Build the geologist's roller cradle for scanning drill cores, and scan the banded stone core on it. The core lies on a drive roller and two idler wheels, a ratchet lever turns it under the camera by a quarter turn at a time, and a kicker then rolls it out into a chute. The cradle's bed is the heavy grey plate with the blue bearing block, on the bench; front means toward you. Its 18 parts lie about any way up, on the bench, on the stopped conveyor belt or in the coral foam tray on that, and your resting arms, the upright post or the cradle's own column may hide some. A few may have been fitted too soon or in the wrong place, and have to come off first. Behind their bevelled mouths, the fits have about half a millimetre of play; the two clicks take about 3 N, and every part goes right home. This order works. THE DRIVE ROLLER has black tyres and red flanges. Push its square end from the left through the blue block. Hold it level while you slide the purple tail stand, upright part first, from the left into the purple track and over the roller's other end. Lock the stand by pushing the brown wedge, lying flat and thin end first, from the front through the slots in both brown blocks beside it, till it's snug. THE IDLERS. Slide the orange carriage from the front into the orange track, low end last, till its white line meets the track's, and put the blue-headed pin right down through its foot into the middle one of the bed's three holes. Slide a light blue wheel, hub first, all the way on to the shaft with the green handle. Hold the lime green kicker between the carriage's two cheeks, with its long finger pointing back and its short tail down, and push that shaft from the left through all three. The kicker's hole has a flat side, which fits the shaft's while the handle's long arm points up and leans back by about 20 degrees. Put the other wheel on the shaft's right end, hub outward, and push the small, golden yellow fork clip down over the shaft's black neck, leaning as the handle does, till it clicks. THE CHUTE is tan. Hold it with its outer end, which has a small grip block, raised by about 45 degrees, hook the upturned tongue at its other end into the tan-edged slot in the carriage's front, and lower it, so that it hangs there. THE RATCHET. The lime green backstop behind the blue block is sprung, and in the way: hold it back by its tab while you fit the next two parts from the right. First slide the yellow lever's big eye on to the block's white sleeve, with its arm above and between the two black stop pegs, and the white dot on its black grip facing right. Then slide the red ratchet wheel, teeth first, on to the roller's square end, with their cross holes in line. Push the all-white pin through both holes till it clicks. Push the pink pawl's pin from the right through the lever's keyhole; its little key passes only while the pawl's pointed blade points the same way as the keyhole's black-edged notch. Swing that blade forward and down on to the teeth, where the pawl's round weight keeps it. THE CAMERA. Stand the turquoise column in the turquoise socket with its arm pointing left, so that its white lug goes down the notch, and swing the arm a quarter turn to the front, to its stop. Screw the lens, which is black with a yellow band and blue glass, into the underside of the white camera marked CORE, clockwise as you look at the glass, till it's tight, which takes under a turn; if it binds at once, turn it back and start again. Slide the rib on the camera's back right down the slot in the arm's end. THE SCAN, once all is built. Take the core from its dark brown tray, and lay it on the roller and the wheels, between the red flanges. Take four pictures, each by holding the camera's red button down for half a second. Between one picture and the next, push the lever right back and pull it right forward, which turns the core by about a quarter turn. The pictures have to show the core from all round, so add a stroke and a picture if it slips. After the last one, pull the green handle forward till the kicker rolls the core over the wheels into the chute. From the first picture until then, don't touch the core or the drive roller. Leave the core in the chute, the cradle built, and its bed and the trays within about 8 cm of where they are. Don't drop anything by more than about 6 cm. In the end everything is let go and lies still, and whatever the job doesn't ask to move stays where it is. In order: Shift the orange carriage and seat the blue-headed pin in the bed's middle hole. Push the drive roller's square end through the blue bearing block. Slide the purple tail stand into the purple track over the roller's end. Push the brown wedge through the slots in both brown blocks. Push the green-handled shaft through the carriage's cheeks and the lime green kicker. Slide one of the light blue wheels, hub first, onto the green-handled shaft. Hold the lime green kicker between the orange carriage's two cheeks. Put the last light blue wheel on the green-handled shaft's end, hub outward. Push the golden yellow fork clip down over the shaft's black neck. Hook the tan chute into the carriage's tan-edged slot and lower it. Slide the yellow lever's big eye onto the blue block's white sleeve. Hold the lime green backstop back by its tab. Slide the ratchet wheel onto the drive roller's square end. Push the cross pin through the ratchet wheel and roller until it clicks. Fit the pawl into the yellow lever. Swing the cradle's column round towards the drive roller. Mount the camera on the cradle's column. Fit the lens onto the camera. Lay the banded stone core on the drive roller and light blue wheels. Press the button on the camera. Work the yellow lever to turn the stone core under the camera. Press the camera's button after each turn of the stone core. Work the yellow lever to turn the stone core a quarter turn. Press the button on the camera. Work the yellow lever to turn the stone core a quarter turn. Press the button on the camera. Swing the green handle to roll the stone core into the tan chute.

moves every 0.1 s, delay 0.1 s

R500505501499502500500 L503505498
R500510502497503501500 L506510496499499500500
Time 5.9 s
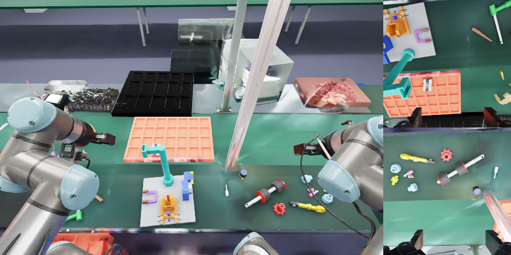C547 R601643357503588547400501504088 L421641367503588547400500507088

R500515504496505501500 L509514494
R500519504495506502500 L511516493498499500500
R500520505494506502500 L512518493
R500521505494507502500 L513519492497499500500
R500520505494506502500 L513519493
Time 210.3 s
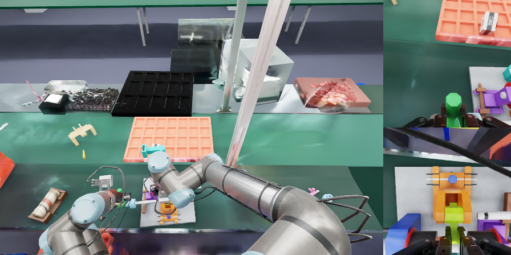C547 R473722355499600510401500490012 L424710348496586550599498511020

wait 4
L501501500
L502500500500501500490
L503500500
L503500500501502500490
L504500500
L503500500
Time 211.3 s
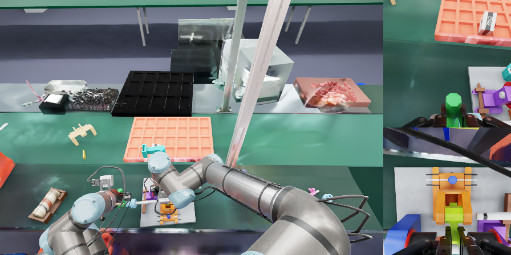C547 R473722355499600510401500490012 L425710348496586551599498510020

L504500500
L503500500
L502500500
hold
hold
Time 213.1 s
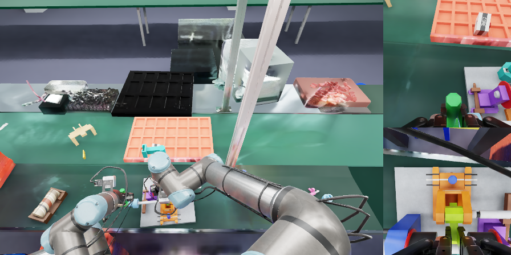C547 R473722355499600510401500490012 L428710348497585552600498508020

L503500500
L503500500
L503500500
L503500500
L502500500
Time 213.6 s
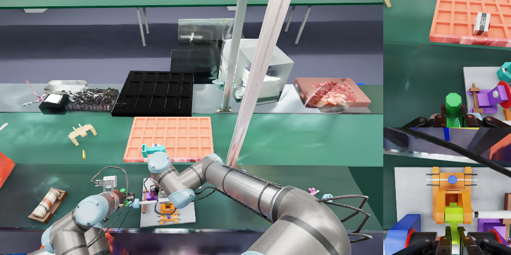C547 R473722355499600510401500490012 L429710348497585552600498508020

hold
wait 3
L502500500
L503500501499500500490
L504500501
L504500501
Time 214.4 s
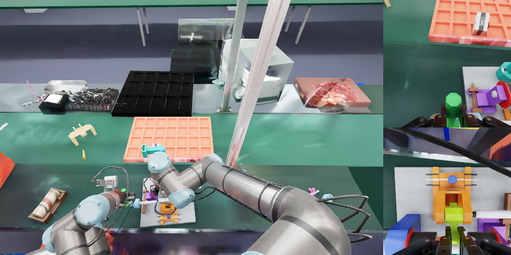C547 R473722355499600510401500490012 L429710349497586552600498508020

L504500500
L504500500
L504500500
L504500500
L503500500
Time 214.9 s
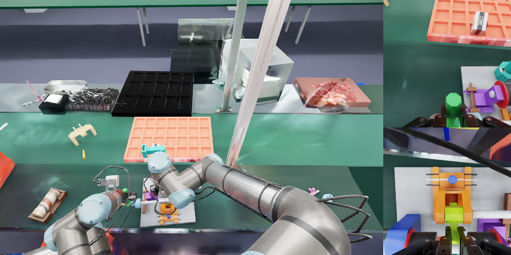C547 R473722355499600510401500490012 L430710349497586551600498508020

L503500500
L504500500
L504500501
L504500500
L503500500
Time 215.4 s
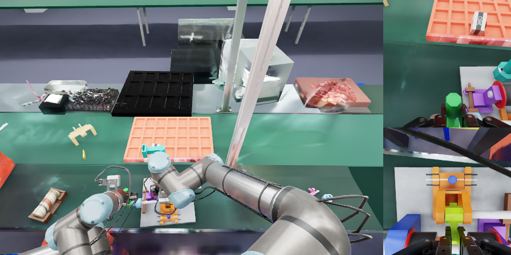C547 R473722355499600510401500490012 L431710349497586551600499509020

L502500500
hold
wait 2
L502500500499499500490
L503501500498498499490
L505501500
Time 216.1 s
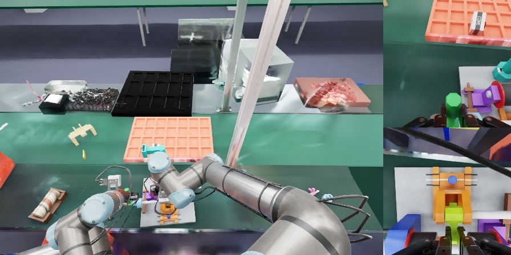C547 R473722355499600510401500490012 L432710349497586551600499509020

L506501500
L505500500
L506500500
L506500501
L506500501
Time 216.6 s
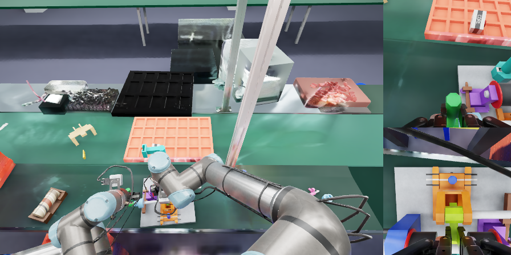C547 R473722355499600510401500490012 L434710349497587550599498510020

L506500501
L505500501
L505499500
L505499500
L504499500
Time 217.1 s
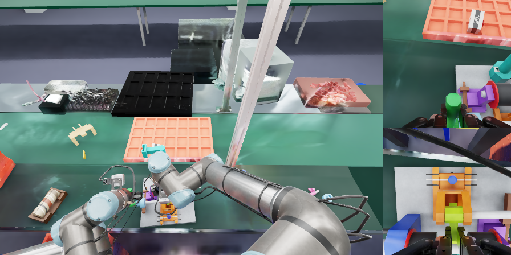C547 R473722355499600510401500490012 L435710349497587550599498510020

L503500500
L503500501
L503500501
L503500501
L503500501
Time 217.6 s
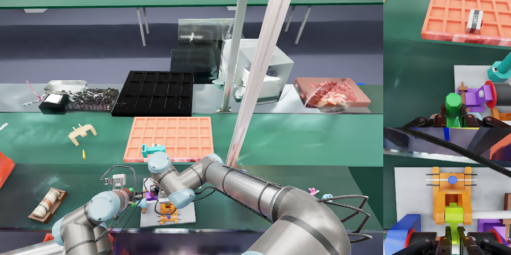C547 R473722355499600510401500490012 L436710349497587550599498510020

L504500501
L503499500
L503499500
L503499500
L503500500
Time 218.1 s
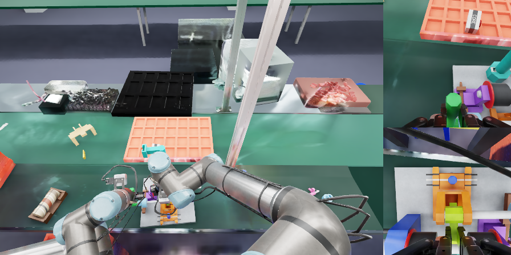C547 R473722355499600510401500490012 L437710349497587550599498510020

L502500500
hold
hold
hold
hold
R500500500500500500514
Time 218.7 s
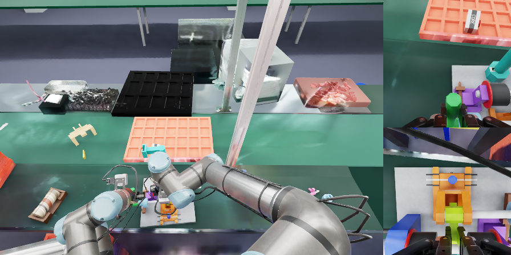C547 R473722355499600510401500490012 L438710349497587550599498510020

R500500500500500500507
R500500500500500500507
R500500500500500500507
hold
hold
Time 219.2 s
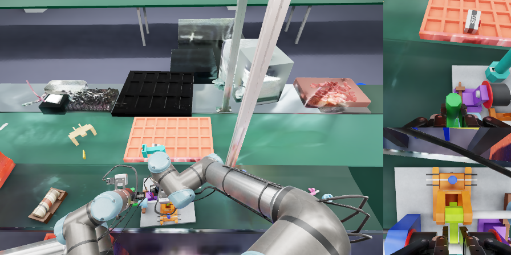C547 R473722355499600510401500490019 L438710349497587550599498510020

hold
R500494499 L501500501
R500488499 L502500501
R500482498 L503500501
R500478498 L504500500
R500482498 L503500500
R504484498 L504500500
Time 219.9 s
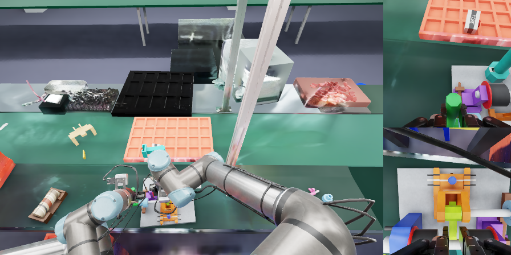C547 R473717355499600510401500490019 L439710350497587550599498510020

R509485498 L503500500
R514485498501501500500 L503500500
R517485498 L504500500
R518486497 L504500500
R520490498501501499524 L504500500
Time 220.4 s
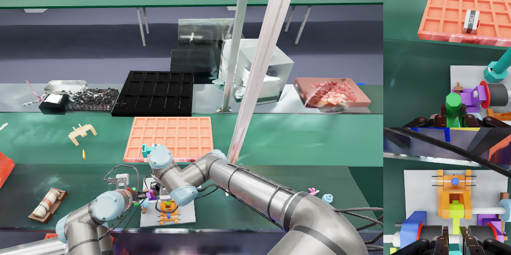C547 R476713354499599511400500490019 L440710350497587550599498510020

R522494498501501499524 L503500500
R524497499502501499524 L503500500
R525499499502501499523 L503500500
R526500499502502499510 L503500500
R526501499 L503500501
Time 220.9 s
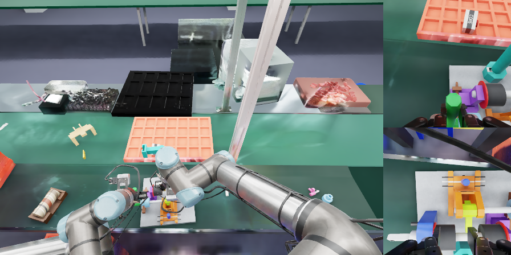C547 R482711354500599512400501491043 L440710350497587550599498510020

R526501499 L502500501
R524501499502501499500 L502500501
R524501499 L502500500
R524502499
R525502499502501500500 L502500500
